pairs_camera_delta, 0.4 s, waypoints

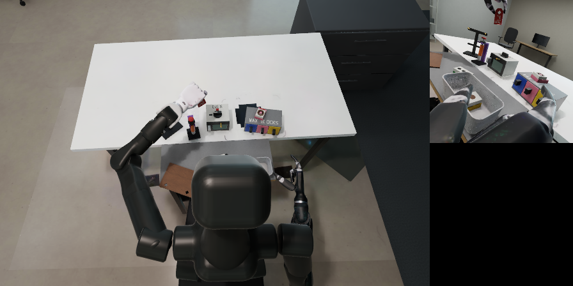R 291 100 1095, -73 -60 34, 65 -76 5, 92, tips 1 72 171, 2 176 175, -12 94 122, -29 102 125, -45 106 121. L -69 -193 1096, -1 -12 99, 79 -61 -6, 39, tips -3 101 159, -3 164 162, 11 110 106, 31 106 108, 49 108 108. Camera 1174, -1 -46 -89

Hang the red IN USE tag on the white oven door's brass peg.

L: position x=+49 y=+34 z=+21 rotation rx=-1.4 ry=+4.1 rz=+6.5 grip=-39 thumb thumb_x=+0 thumb_y=+0 thumb_z=+0 index index_x=+0 index_y=+0 index_z=+0
